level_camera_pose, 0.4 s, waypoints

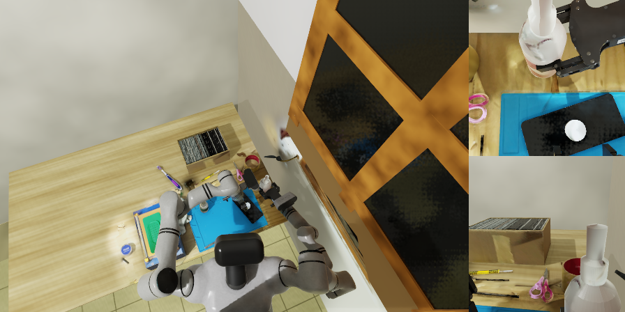R 138 1259 526, -47 36 81, 86 0 51, 51. L 25 1246 437, 19 98 8, 39 0 -92, 53. Camera 1334, -1 88 48, 100 1 0
R535815381453536581586500551051 L506812359519598508539500408053

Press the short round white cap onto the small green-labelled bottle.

R536813379453535581586500551064 L512825361519598508539500408054
